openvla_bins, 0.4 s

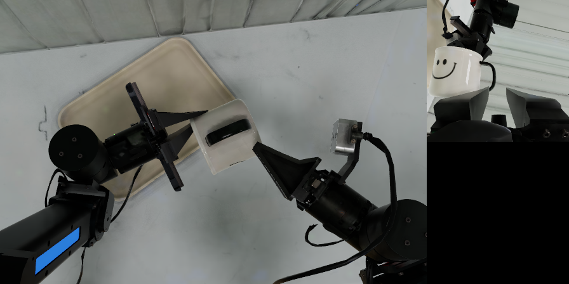R 62 14 535, -79 -59 16, -12 -11 -99, 27. L -18 -39 620, 89 -43 15, 40 90 20, 4. Camera 759, 0 -27 -96

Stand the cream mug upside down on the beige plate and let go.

128 128 128 128 128 128 81 128 128 128 128 128 128 0
